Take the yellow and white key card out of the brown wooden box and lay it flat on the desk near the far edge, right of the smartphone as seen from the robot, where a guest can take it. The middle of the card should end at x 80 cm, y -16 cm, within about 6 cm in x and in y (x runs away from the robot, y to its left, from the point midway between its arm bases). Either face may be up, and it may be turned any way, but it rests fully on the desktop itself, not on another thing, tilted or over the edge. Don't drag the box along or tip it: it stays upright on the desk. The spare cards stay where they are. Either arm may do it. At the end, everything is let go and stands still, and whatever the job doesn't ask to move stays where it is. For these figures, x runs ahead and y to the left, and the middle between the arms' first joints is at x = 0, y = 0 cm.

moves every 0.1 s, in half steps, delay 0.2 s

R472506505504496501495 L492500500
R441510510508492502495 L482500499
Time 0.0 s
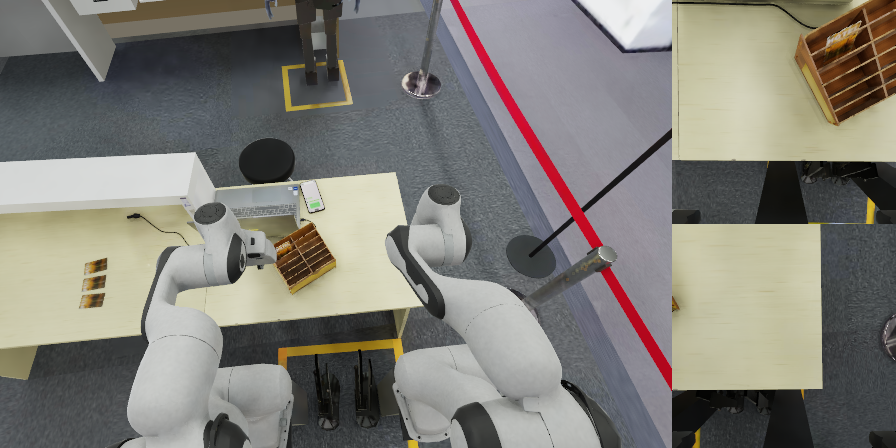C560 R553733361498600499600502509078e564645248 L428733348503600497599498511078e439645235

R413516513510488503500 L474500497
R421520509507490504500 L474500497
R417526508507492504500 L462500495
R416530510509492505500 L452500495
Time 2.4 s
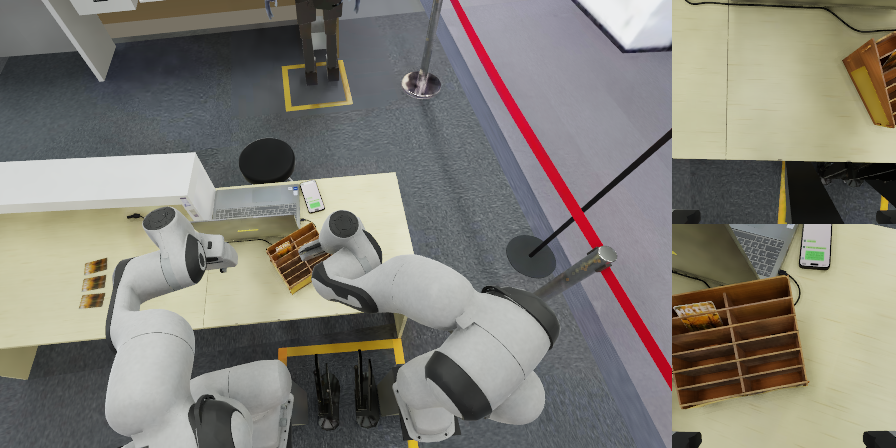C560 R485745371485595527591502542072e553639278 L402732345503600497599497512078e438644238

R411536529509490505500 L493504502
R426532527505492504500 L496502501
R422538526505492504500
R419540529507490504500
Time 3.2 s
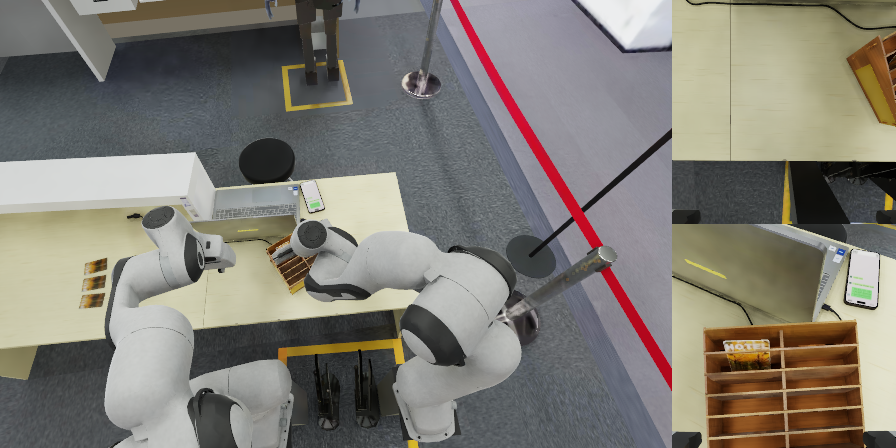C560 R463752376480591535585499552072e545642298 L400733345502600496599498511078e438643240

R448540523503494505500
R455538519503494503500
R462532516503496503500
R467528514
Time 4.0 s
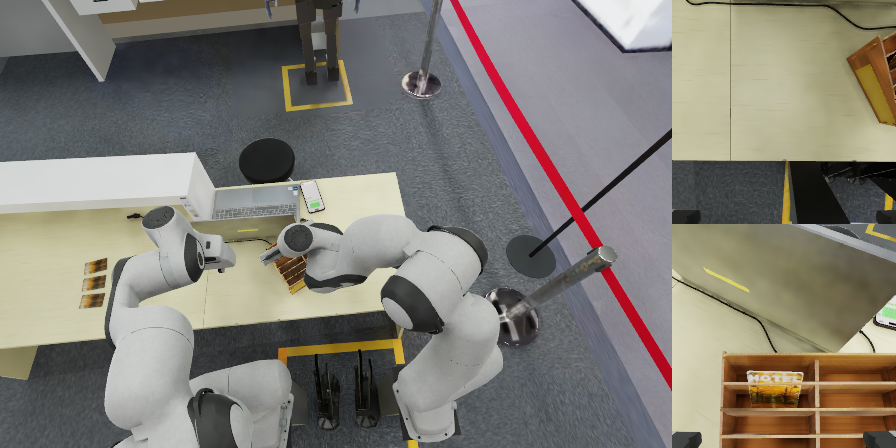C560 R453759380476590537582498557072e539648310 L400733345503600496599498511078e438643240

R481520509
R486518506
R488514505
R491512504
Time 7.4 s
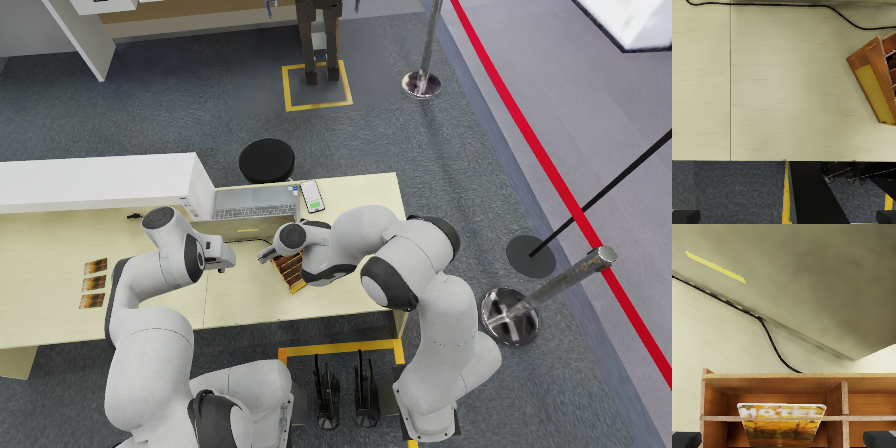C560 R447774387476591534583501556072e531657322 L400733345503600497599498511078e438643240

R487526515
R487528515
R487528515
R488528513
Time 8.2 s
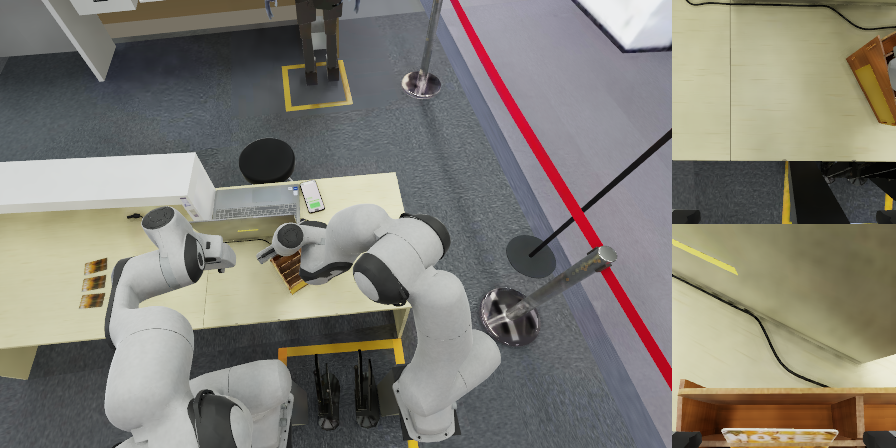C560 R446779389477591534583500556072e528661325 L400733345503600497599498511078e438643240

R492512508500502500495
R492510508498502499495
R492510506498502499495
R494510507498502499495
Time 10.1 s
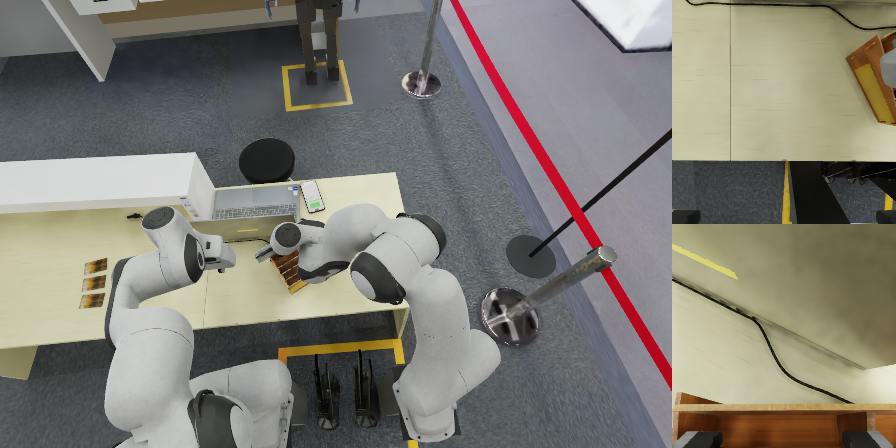C560 R444777391476590536583500556053e528661324 L400733345503600497599498511078e438643240

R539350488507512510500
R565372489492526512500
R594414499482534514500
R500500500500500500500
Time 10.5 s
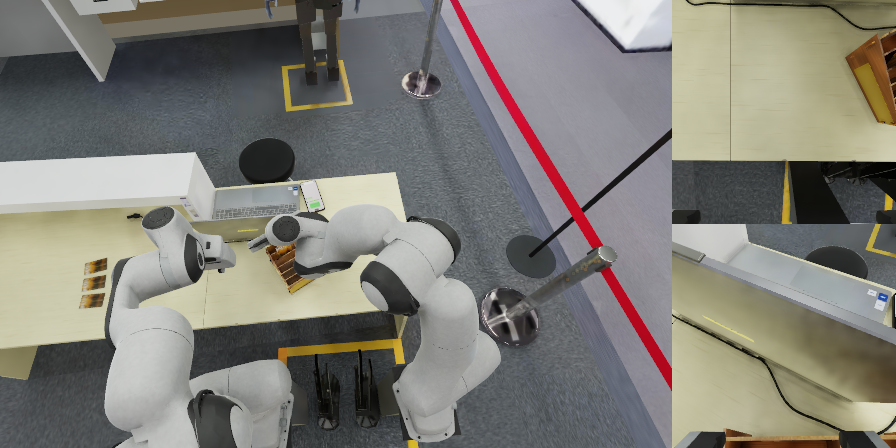C560 R443757392472587541586504551050e533654318 L400733345503600497599498511078e438643240

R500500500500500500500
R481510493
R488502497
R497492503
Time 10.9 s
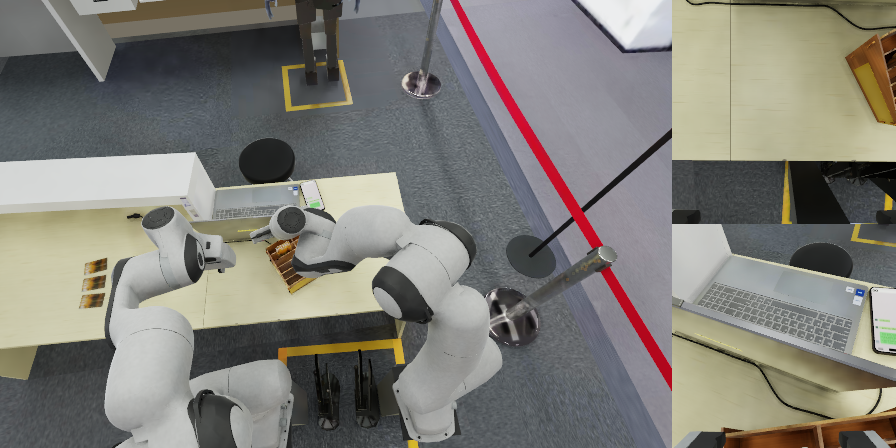C560 R446754392473588540589507546050e536651314 L400733345503600497599498511078e438643240

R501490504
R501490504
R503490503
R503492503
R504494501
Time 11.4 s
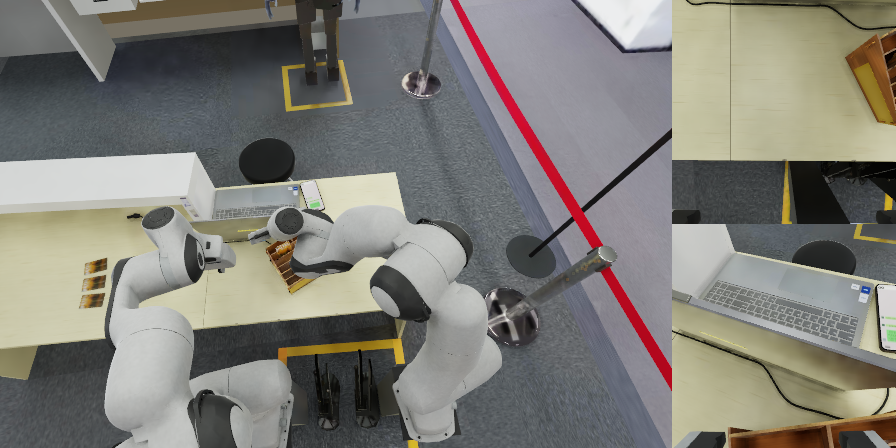C560 R445754392472587540589507546050e535652315 L400733345503600497599498511078e438643240

R504494501
R504496499
R504496499
R504496499
R502496499
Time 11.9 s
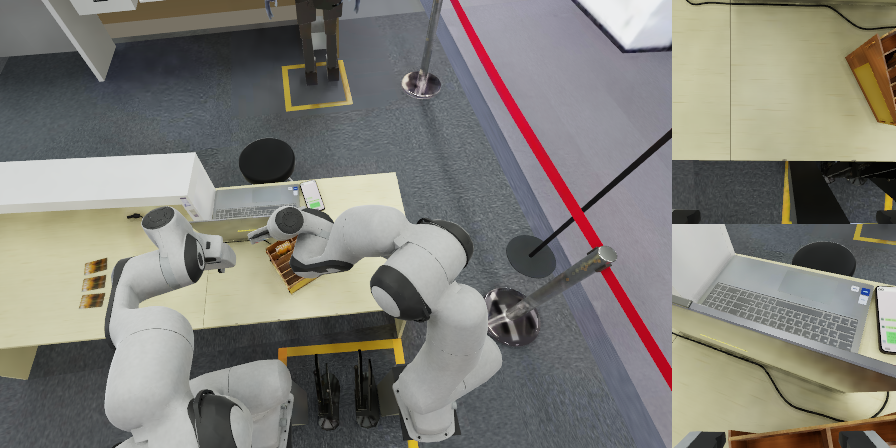C560 R445754393472587540589508546050e535651315 L400733345503600497599498511078e438643240

R503498497
R503500497
R503500497
R505502497
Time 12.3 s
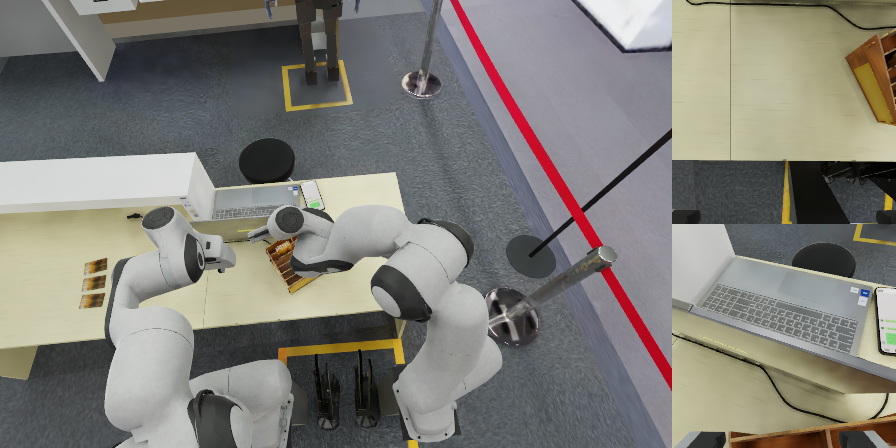C560 R445753393472587540589508546050e536651315 L400733345503600497599498511078e438643240

R505502497
R511516482500494494522
R517528469499488489522
R519534464497486487511
R513526470499490489500
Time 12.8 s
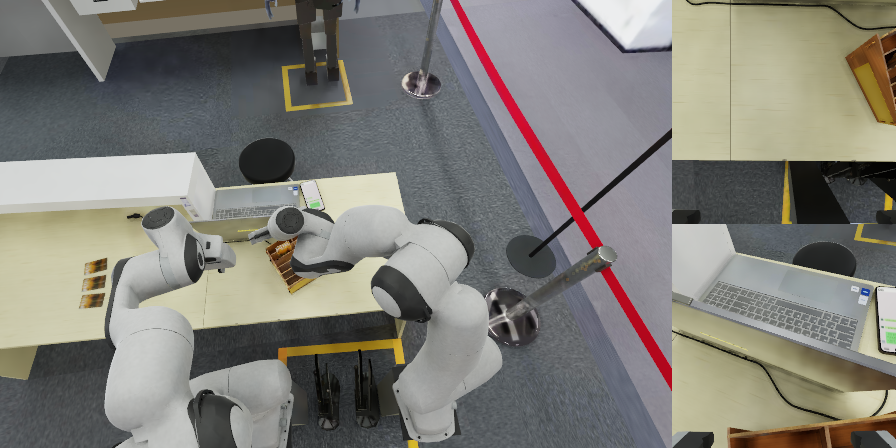C560 R446755391473588539588506548075e536651315 L400733345503600497599498511078e438643240

R510524478501490490500
R508522486500492492500
R506522487500492492500
R503520488500492494500
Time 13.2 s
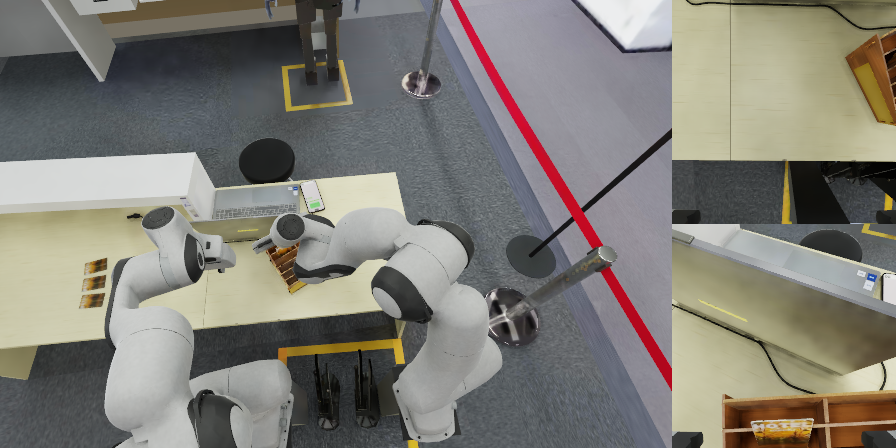C560 R448759387475590537585502552071e536651315 L400733345503600497599498511078e438643240

R501520490500492494500
R500522492500494494500
R498522491500494494500
R498524493500494494500
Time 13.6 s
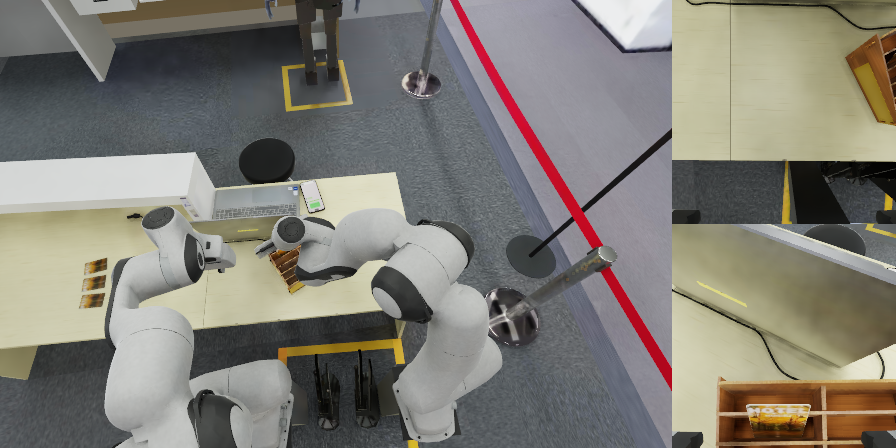C560 R449761385477591536583499555071e536651315 L400733345503600497599498511078e438643240

R495520495499494496500
R492516498
R490512499
R489510501
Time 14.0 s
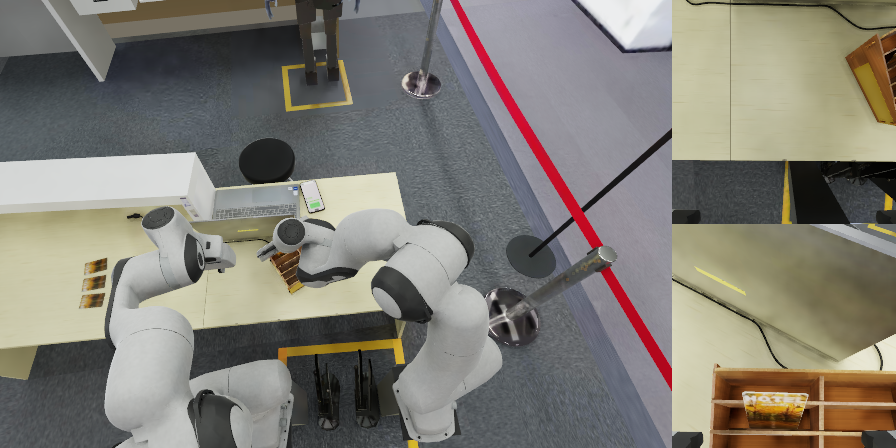C560 R450763384479591535582497557071e536651315 L400733345503600497599498511078e438643240

R489510501
R489510501
R489510501
R489508503
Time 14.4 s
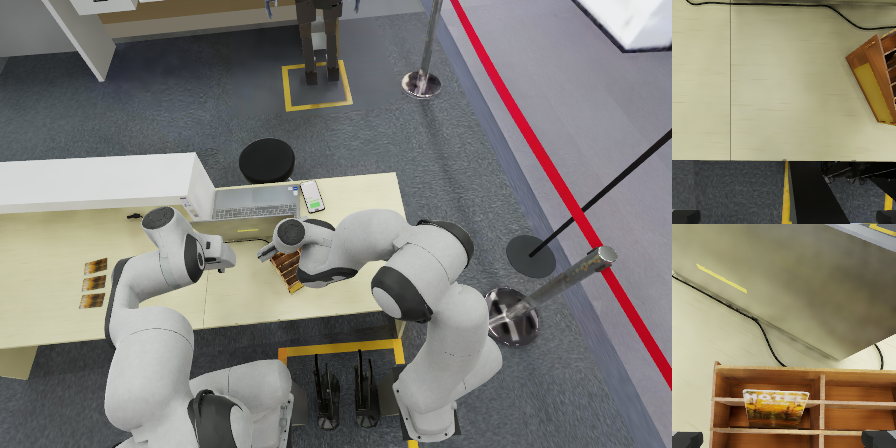C560 R450763384479591535582497558071e536651315 L400733345503600497599498511078e438643240

R492504506
R493500509
R498500508
R501498504
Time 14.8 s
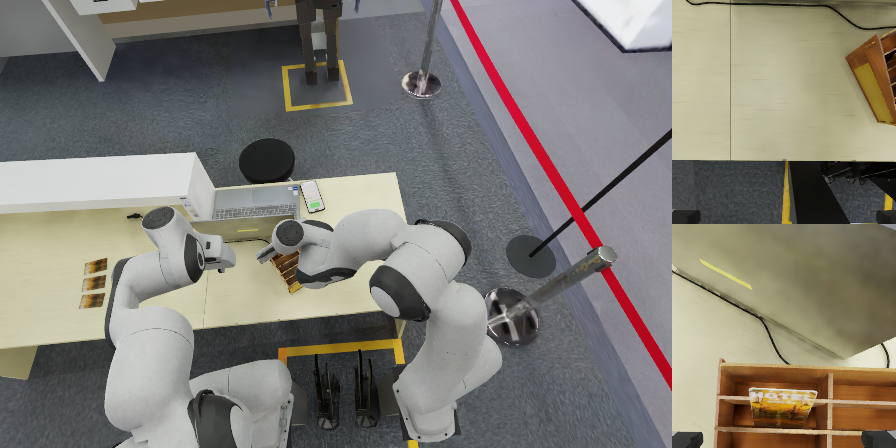C560 R449764384479591534581497558071e535652316 L400733345503600497599498511078e438643240

hold
hold
hold
hold
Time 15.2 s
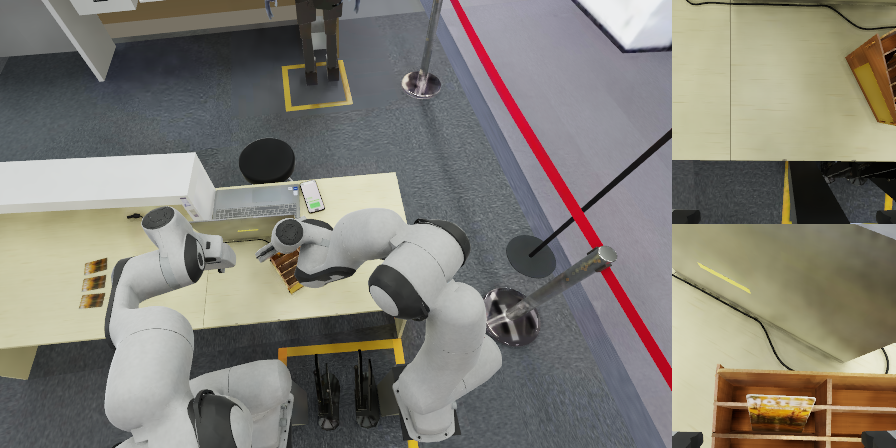C560 R449764385479591535581497558071e534653316 L400733345503600497599498511078e438643240

R495524509498504501500
R489546516494504500500
R487548517494504500500
R482554518493506502500
R482550518493506502500
R482546518493506502500
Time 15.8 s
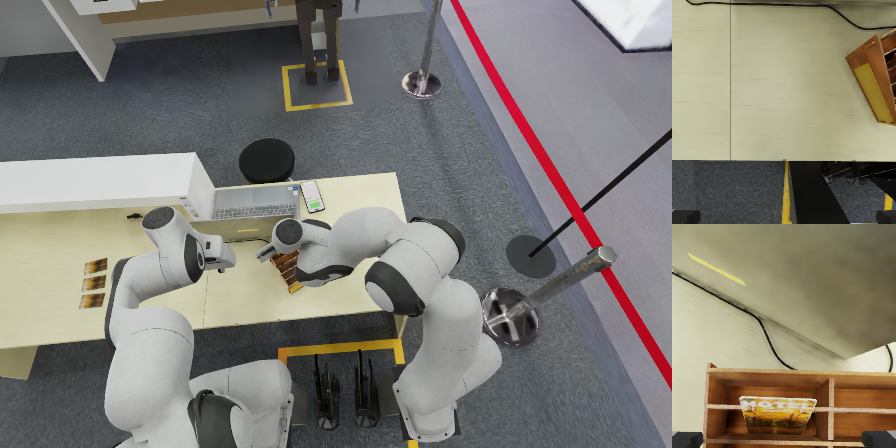C560 R448770386480592533582497557071e532655319 L400733345503600497599498511078e438643240

R483538516495504503500
R486530513495504503500
R487524511
R487520509
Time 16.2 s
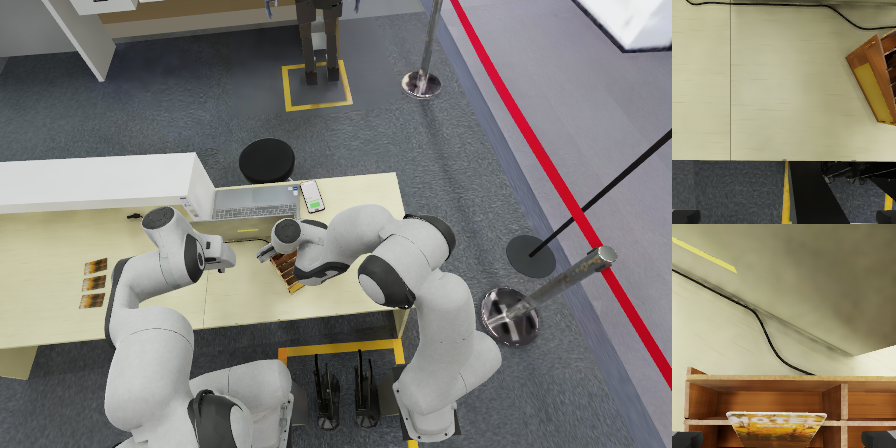C560 R447776388481593531583499556071e530659323 L400733345503600497599498511078e438643240

R489518509
R489518509
R490516507
R490516507
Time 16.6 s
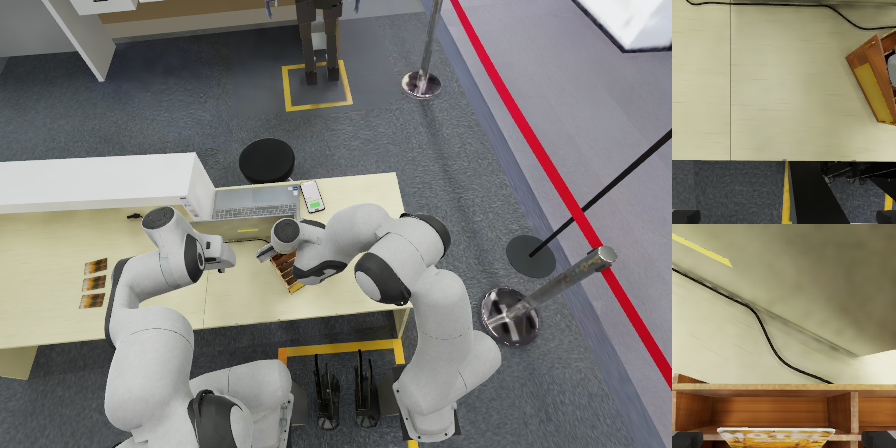C560 R446779389481593530583499556071e529661325 L400733345503600497599498511078e438643240

R491512504
R493506504
R493502502501502504495
R493500502501502504495
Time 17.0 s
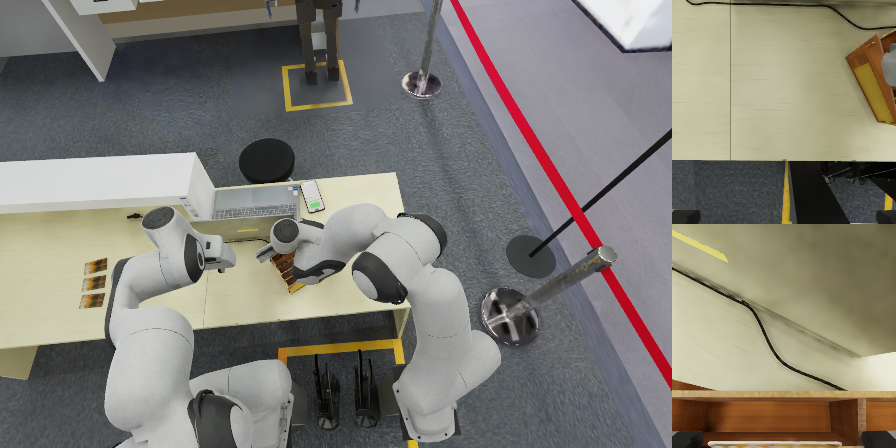C560 R446781390481594530583499556071e528662326 L400733345503600497599498511078e438643240

R494500500501502504495
R494500500499502504495
R496500501499502504495
R498500501499500504495
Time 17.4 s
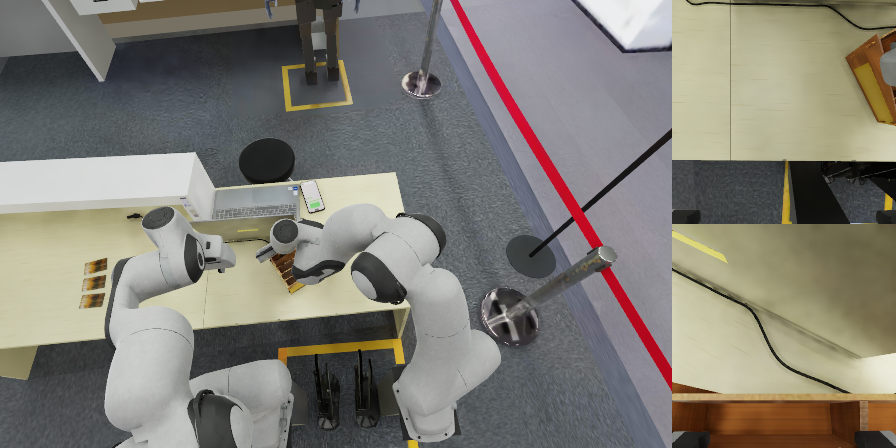C560 R445781390481593530583499555054e527663326 L400733345503600497599498511078e438643240

R498502501499500504495
R500502500499500502495
R502502501499500502495
R502502501500500500495
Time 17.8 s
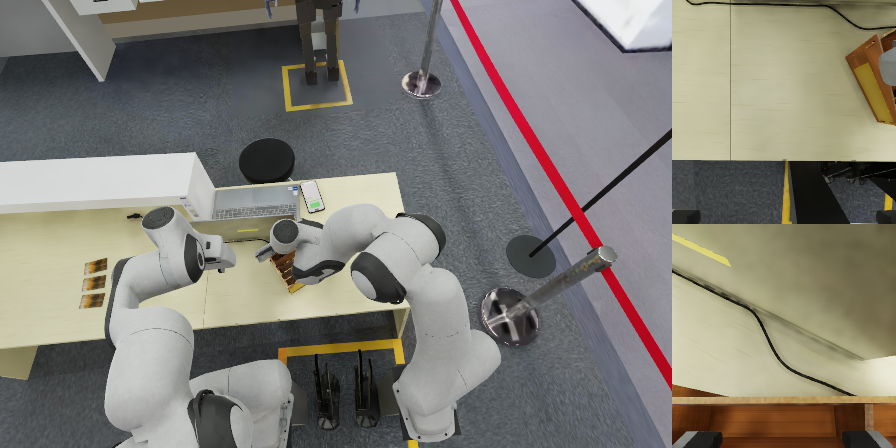C560 R445781390480593530583500555053e527663326 L400733345503600497599498511078e438643240

R502502501500500500508
hold
hold
hold
